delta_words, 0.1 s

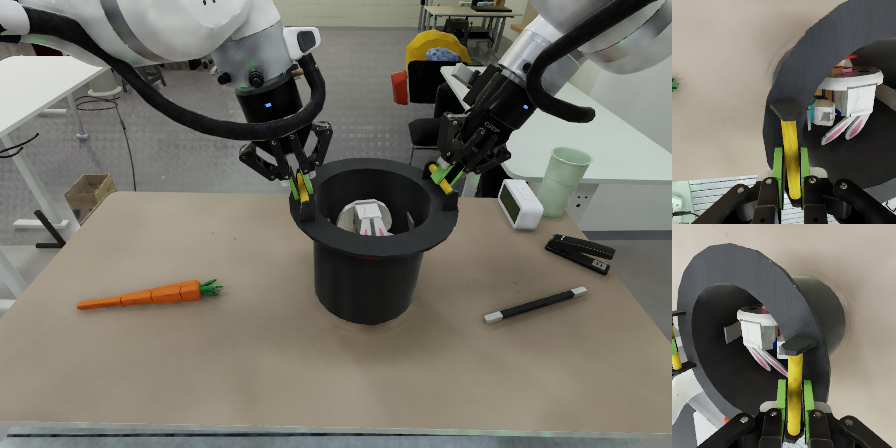R 175 306 506, -50 86 -9, 85 51 14, 12. L -47 303 470, 25 97 4, 96 -25 15, 12. Camera 562, 1 62 78, 100 -1 0

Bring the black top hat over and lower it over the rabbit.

R left 1 down 9 away 1 tipaway 0 close 12 L left 1 down 10 tipaway 0 close 12
